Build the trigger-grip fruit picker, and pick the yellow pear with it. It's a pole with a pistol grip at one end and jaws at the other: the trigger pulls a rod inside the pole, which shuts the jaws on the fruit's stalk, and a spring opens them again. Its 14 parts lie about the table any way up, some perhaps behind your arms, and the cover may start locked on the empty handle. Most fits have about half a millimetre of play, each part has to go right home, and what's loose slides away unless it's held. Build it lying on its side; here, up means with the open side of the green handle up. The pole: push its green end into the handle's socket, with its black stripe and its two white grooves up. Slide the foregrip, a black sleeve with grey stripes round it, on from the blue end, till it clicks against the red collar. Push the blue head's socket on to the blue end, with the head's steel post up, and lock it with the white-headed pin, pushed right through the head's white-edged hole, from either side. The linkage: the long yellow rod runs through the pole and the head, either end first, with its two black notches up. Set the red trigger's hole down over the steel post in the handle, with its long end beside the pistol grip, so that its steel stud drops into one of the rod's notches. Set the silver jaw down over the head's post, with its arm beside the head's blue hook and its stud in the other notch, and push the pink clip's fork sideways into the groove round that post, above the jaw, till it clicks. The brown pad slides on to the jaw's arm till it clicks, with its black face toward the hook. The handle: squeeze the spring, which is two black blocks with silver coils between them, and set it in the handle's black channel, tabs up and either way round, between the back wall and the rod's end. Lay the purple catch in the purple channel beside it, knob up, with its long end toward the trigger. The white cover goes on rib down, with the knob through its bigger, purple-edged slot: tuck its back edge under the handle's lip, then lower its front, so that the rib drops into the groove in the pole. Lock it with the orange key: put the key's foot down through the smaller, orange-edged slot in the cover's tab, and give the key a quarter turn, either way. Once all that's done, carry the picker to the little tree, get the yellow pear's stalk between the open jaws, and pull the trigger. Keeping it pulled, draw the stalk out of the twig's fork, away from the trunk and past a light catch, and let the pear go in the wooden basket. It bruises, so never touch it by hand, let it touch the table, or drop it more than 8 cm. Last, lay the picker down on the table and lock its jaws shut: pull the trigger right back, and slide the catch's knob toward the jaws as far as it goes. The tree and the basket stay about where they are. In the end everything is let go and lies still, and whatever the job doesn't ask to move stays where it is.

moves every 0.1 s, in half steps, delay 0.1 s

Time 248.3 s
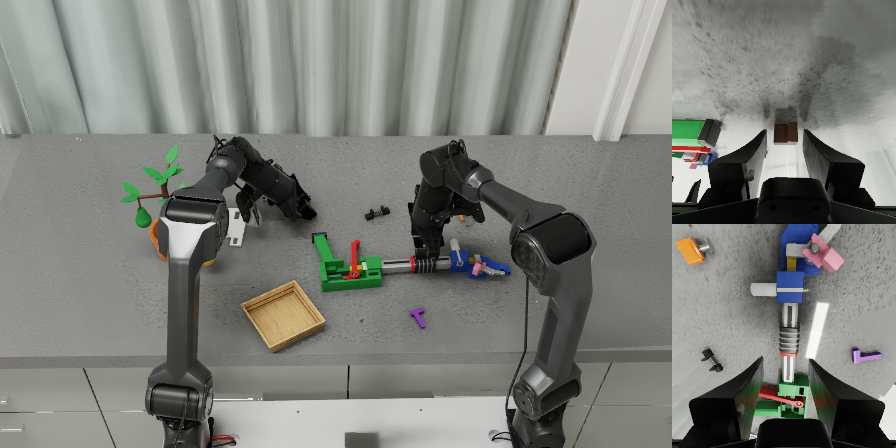C545 R540752488491599513507514401050 L487765528561577519469500595041

L482458497
L485436486509512513500
L489420475518526527500
L492432470527540543500
L500452466532550552500
L498476470534556558500
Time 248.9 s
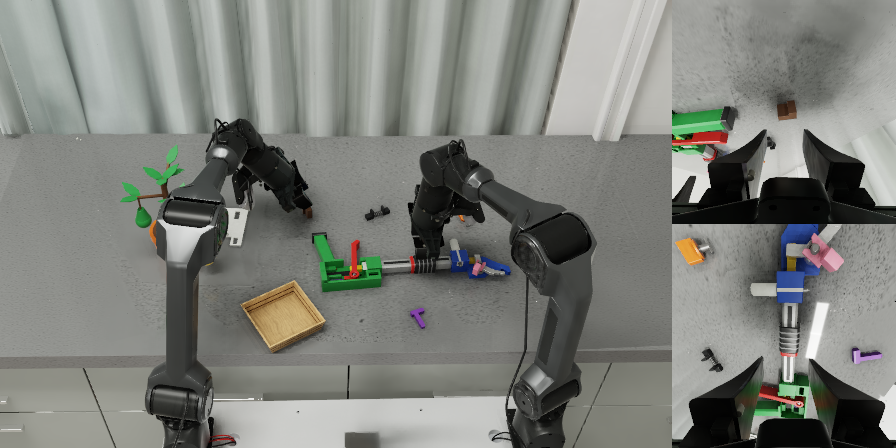C545 R540752488491599513507514401050 L485755525552583519484488598041

L495490478534560561500
L490496488535562562500
L488496495535562565500
L486492502535564565500
L482488507535564565500
